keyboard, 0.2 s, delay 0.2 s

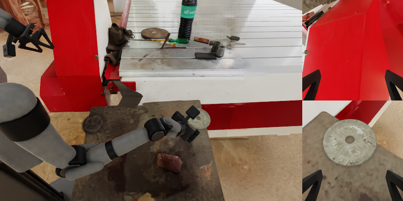R 191 584 451, 62 52 59, 62 13 -77, 89. L -442 301 627, 47 83 30, -86 36 35, 89. Camera 599, 1 69 72, 100 -2 0

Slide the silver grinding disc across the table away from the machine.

R> d16 f2 w9 i1 l1 x1 L> x1
